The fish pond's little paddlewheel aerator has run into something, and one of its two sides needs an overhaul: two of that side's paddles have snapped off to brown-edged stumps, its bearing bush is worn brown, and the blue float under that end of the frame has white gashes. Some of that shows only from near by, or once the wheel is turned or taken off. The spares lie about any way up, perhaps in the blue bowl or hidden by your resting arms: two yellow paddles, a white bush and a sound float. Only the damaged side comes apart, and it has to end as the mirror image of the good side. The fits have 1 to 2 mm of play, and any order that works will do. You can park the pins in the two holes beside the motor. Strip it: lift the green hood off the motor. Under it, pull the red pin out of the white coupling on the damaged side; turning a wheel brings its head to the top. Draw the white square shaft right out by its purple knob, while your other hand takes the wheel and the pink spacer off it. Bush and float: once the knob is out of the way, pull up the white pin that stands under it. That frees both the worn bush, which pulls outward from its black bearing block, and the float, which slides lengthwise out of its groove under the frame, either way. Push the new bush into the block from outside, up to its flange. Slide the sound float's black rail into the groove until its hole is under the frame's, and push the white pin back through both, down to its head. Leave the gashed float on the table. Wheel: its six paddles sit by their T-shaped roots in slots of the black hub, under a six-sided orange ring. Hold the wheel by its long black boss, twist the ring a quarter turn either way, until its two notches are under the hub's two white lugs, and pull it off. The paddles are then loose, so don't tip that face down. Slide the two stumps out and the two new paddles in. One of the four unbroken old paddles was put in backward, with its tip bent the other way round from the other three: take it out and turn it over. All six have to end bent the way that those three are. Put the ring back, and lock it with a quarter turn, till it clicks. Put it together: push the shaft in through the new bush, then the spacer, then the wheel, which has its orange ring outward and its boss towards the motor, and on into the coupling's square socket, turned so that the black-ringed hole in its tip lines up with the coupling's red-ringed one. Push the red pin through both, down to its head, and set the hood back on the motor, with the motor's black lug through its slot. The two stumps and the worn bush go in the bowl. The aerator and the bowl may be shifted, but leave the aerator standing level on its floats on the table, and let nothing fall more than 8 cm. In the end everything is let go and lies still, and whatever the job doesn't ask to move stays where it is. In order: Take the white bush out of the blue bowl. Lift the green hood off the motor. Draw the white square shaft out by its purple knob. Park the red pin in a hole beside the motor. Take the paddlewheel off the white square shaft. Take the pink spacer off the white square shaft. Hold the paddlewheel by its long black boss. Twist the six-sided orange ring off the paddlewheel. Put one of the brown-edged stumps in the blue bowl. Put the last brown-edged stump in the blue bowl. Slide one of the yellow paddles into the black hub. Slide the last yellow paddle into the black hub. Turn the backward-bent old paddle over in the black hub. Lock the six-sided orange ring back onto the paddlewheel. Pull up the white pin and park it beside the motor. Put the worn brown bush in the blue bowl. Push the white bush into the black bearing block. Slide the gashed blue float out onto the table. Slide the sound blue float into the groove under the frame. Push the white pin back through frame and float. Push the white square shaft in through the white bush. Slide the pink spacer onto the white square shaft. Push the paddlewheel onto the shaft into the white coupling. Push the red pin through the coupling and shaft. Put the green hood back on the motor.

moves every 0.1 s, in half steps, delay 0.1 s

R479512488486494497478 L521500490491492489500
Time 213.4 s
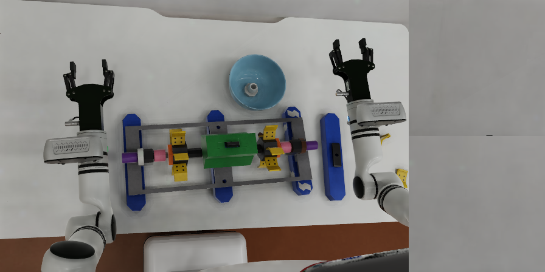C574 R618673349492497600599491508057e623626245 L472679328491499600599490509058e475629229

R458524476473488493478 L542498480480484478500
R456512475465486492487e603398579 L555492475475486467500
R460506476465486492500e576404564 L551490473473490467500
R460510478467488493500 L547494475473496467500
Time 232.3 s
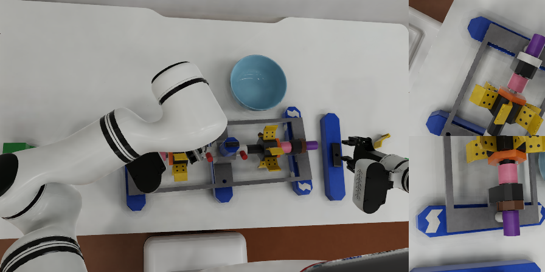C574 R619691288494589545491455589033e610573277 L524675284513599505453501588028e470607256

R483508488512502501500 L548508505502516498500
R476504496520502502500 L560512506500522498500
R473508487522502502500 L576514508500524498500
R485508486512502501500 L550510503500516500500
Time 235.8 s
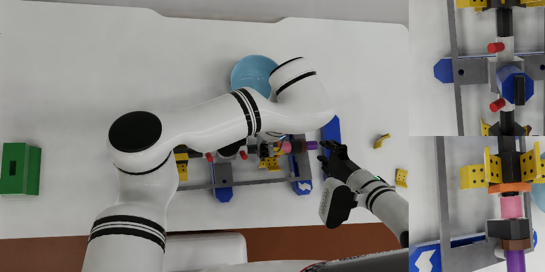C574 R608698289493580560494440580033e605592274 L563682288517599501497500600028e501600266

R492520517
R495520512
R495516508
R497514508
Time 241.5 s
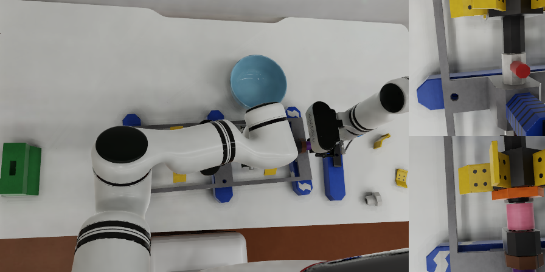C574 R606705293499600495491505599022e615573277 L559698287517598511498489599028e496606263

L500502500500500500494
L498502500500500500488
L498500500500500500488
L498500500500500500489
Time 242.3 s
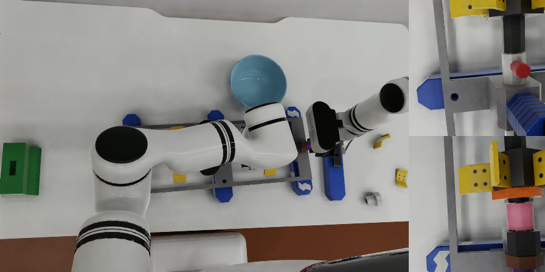C574 R606705293499600495491505599022e615573277 L559698287518598511498489599012e495606263

L500500500500500500504
hold
hold
hold
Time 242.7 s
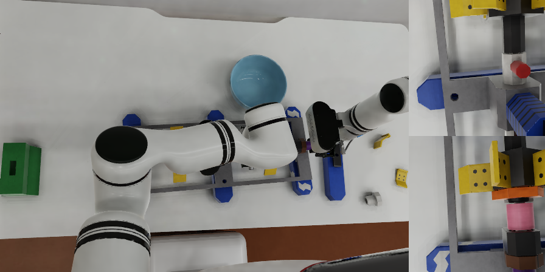C574 R606705293499600495491505599022e615573277 L559698287518598511498489599012e495606263

L500484498
L498468498
L498458496
L498456496
L505468511500486500500
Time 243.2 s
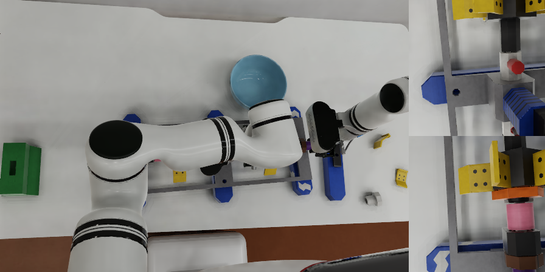C574 R606705293499600495491505599022e615573277 L559692287518598511498489599012e495604265

L511478529498474500500
L516494538496468500500
L518504538496466500500
L519510534496464498500
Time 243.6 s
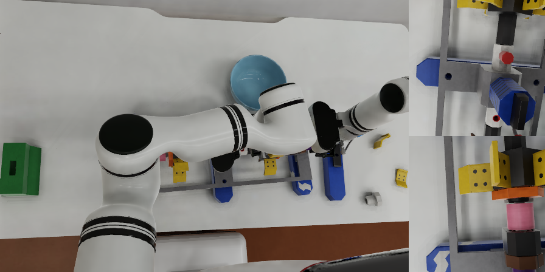C574 R606705293499600495491505599022e615573277 L561689294515598513476491597012e499601266

L519510534496464498500e538484502
L511510531496464498500e534482503
L505506531498466498500
L494508523496466498500
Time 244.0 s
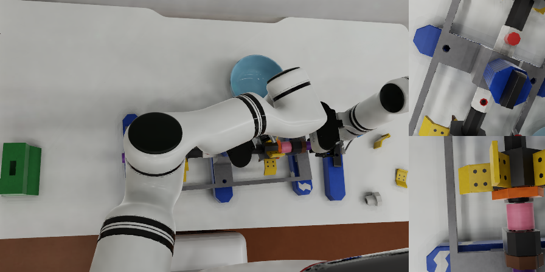C574 R606705293499600495491505599022e615573277 L562691300513598514453494588012e505599266

L490508519496464498500
L480508514498464498500
L477508510498464498500
L465510506498464498500
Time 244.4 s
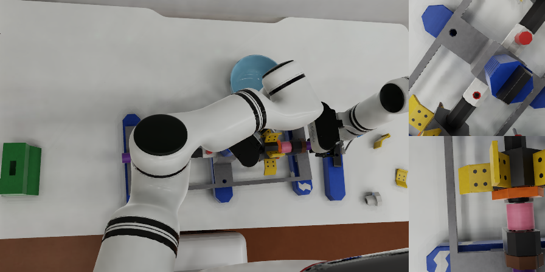C574 R606705293499600495491505599022e615573277 L559693304511598515429497570012e505600265

L457510506498464498500
L456510501498466498500
L460510502498470500500e471498505
L472508501498480500500e481492506
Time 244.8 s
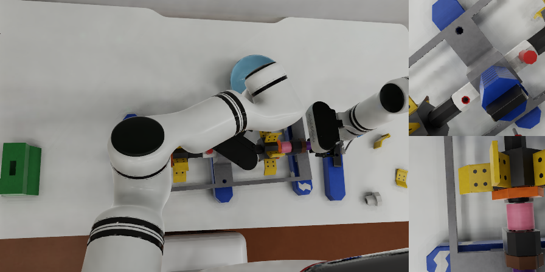C574 R606705293499600495491505599022e615573277 L551695304508598516415499552012e500602265

L485510505500490498500
L494516501500494498500
L494518499
L498516500498496500500
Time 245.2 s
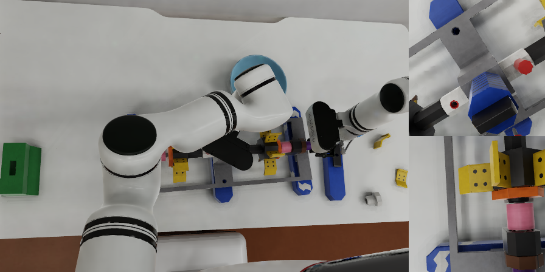C574 R606705293499600495491505599022e615573277 L548697305508598516411499546012e498602265

L498516500
L500514498500496498500
L500514496
L498510498500498500500
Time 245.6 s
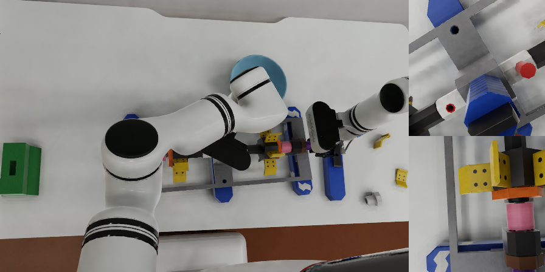C574 R606705293499600495491505599022e615573277 L547700305507598516410500543012e499603265

L502504498e506492505
Le504490504
L504498504
hold
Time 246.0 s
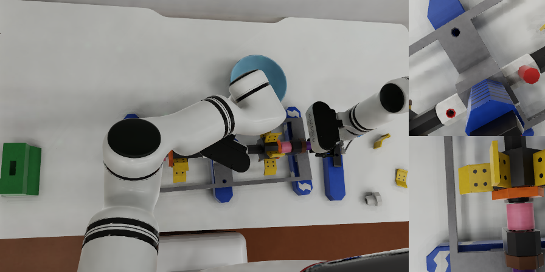C574 R606705293499600495491505599022e615573277 L547702305507598516409499543012e499603265

hold
hold
hold
hold
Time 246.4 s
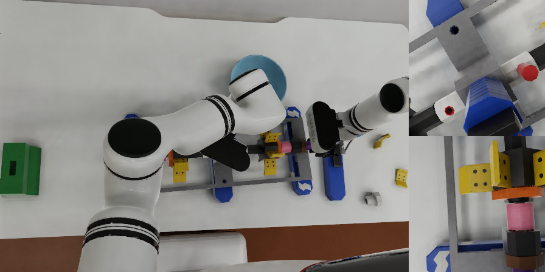C574 R606705293499600495491505599022e615573277 L547701305507598516410499543012e499603265

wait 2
L500506498
L500510496
L500508496
L498504498
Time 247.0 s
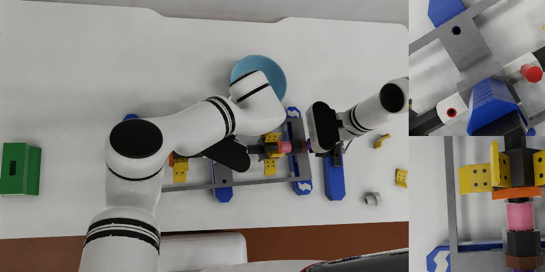C574 R606705293499600495491505599022e615573277 L547702304507598516410500543012e499603265

L498504500
L498506500
L498508500
L498508500
